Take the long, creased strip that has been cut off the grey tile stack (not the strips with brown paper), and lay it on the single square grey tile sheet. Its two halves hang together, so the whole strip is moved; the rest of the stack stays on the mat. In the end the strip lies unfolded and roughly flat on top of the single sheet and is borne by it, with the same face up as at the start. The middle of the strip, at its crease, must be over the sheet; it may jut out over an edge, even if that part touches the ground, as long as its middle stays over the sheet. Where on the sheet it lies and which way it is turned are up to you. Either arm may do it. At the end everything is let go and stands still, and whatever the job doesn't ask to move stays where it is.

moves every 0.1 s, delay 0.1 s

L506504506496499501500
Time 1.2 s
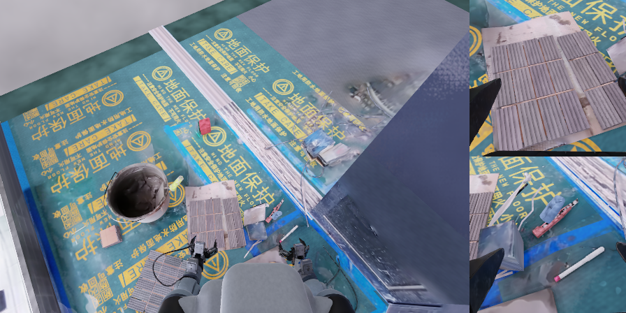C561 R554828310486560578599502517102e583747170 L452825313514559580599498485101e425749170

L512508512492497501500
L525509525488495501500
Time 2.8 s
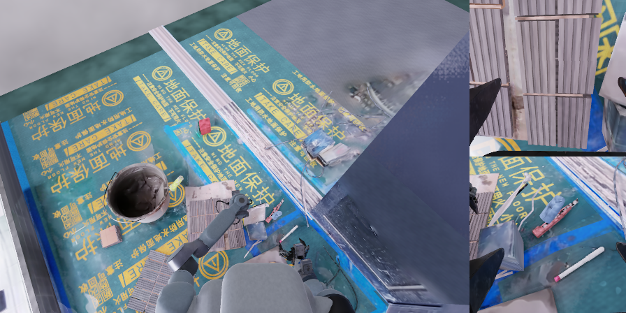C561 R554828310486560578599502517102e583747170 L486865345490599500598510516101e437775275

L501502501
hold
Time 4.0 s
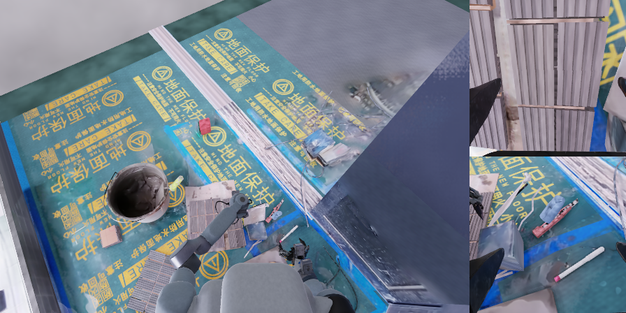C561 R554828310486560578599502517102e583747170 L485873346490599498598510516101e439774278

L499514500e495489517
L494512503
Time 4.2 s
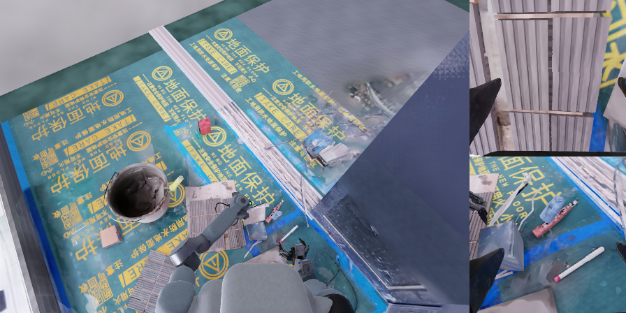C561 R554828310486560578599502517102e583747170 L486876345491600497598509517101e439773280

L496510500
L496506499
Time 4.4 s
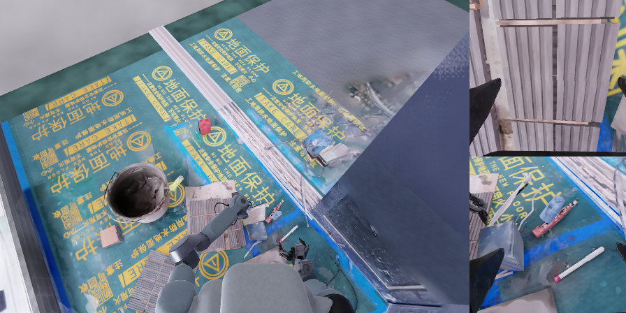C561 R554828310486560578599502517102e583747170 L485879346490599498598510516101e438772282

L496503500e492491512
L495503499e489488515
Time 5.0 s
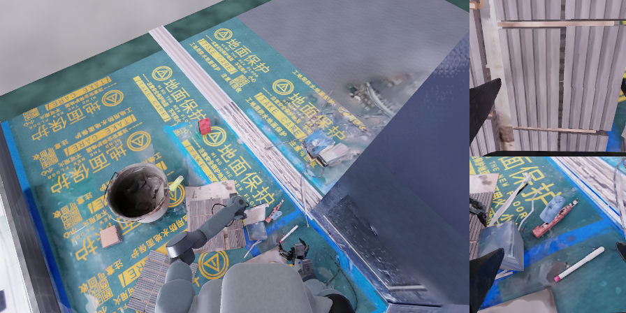C561 R554828310486560578599502517102e583747170 L484881346493600498598507517101e433769285

L499503498501500495500e483489509
L497502503502501495500
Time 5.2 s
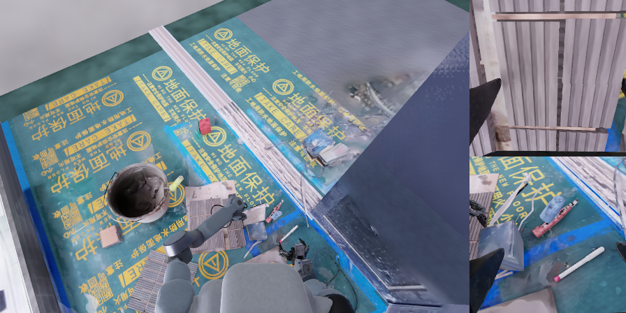C561 R554828310486560578599502517102e583747170 L484882345497600498598504518101e431767286

L499501501501501497500
hold
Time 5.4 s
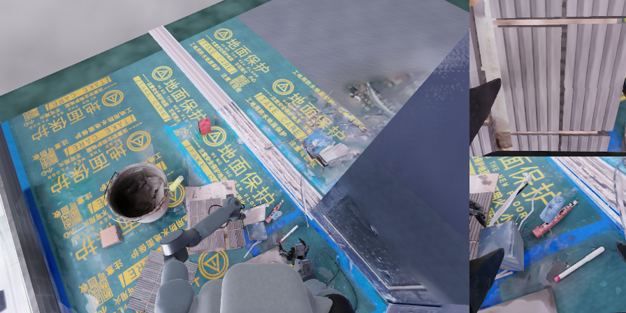C561 R554828310486560578599502517102e583747170 L484882345500600499598500517101e428766287

hold
hold
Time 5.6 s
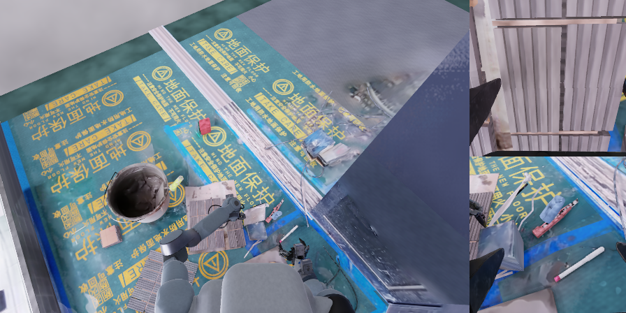C561 R554828310486560578599502517102e583747170 L484882345500600499598500517101e428766287

L499500500500500500460
L500500500500500500460
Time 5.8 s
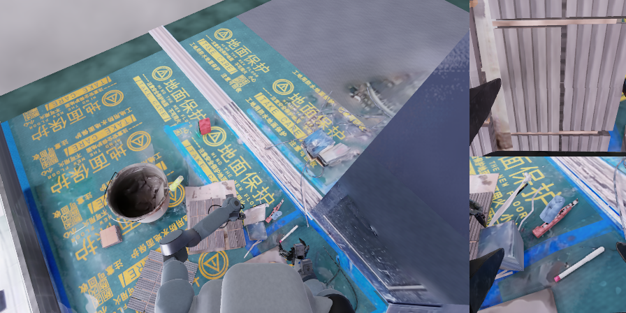C561 R554828310486560578599502517102e583747170 L484882345500600499599500517099e428766287

L498500500500500501460
L498500500500500501460
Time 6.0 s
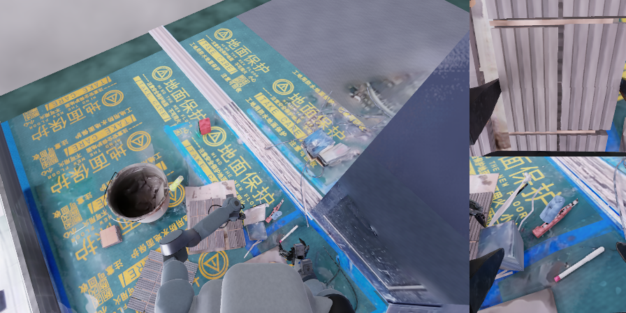C561 R554828310486560578599502517102e583747170 L484882345501600499599500517097e428766287

L499500500500500500460
L499492500
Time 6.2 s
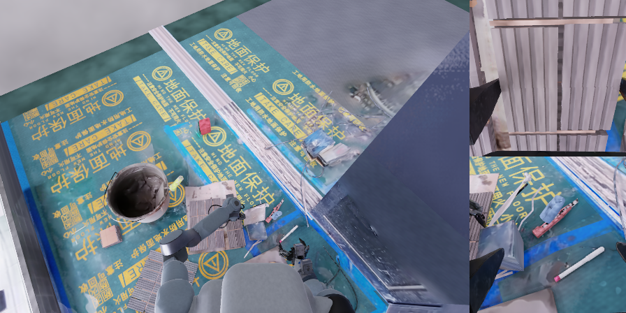C561 R554828310486560578599502517102e583747170 L484882345500600499599500517097e427766287

L499484500
L503471501
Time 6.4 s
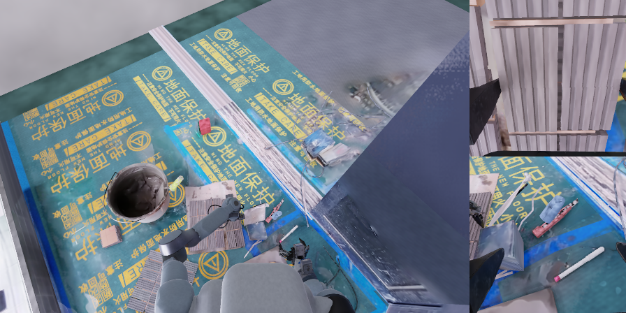C561 R554828310486560578599502517102e583747170 L482881345499600499599501517097e426766287

L507462502e482487507
L507457504e481484510
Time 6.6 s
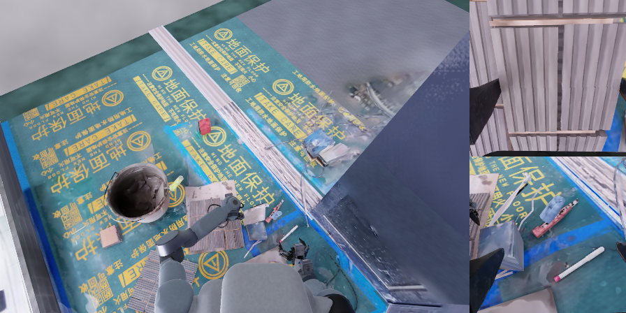C561 R554828310486560578599502517102e583747170 L482875344499600498598501517097e423764287

L506455507
L507472505
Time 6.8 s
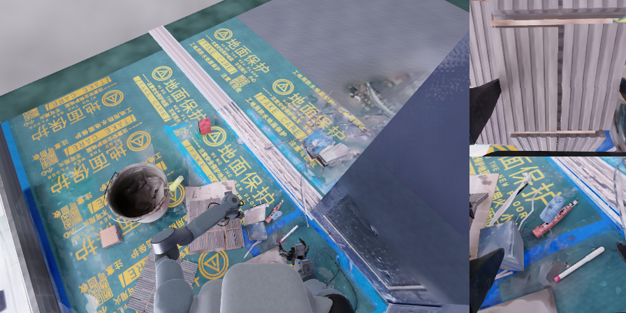C561 R554828310486560578599502517102e583747170 L482868344499600498598502517097e419762288

L508487505
L507495503
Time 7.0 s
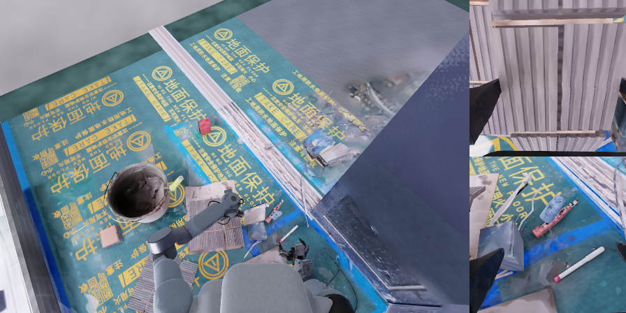C561 R554828310486560578599502517102e583747170 L482863344499600499599501517097e417761288

L506496503
L506496503
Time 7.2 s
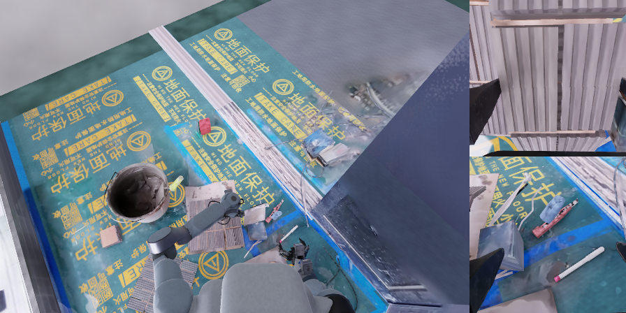C561 R554828310486560578599502517102e583747170 L482863344499600499599501517097e417760288

L506496503
L505496503
L504497502
L503498501
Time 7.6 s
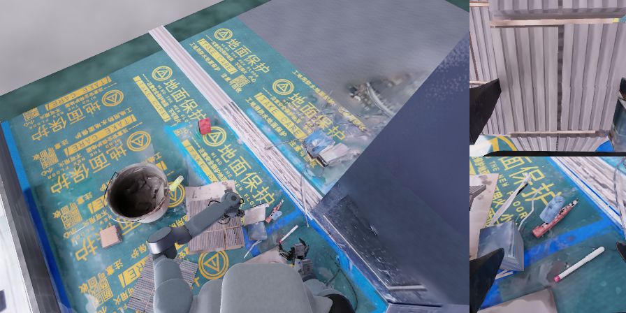C561 R554828310486560578599502517102e583747170 L483863345500600499599501517097e417760289

hold
hold
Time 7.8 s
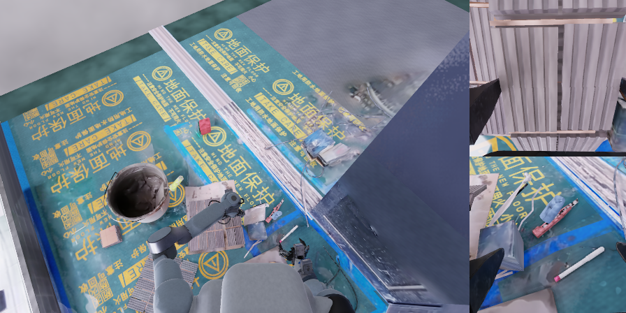C561 R554828310486560578599502517102e583747170 L483863345500600499599500517097e417760289

hold
L493500493
L485499486
L470501474
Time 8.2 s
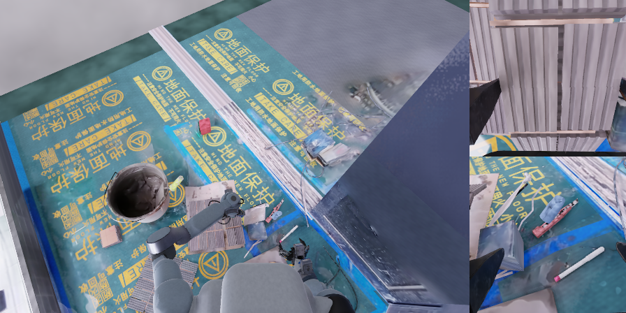C561 R554828310486560578599502517102e583747170 L482862344501600500599499517097e415760288

L462502465e459487482
L457502458e454483478
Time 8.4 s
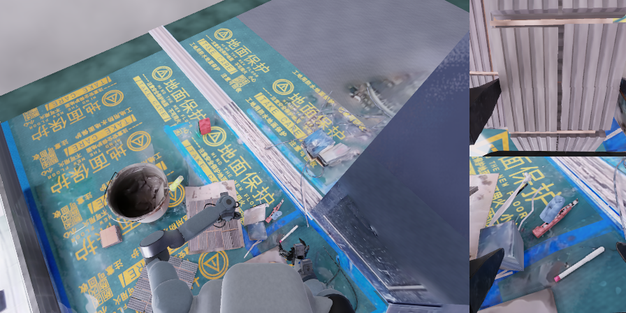C561 R554828310486560578599502517102e583747170 L476862339501600500598500518097e408758284

L455501455
L454501453
